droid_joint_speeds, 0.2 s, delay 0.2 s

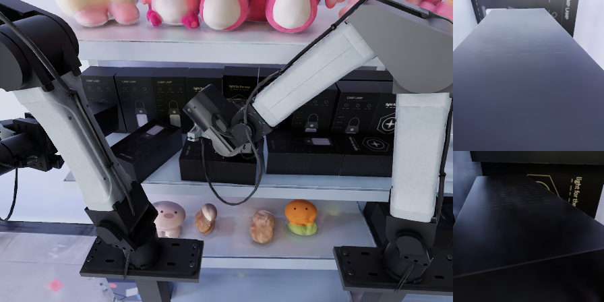R joints 65 104 56 0 64 -46, 302 59 132, 94 -13 -33, 33 0 94, 73. L joints 77 103 56 -58 77 15, 219 448 140, 94 -28 -22, 21 -6 98, 65. Camera -315 60 499, 80 4 -59, 6 -100 0

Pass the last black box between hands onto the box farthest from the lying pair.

[0.17, -0.01, -0.24, 0.66, 0.24, -0.41, 0.49, 0.00, 0.00, 0.00, 0.00, 0.00, 0.00, 0.49]
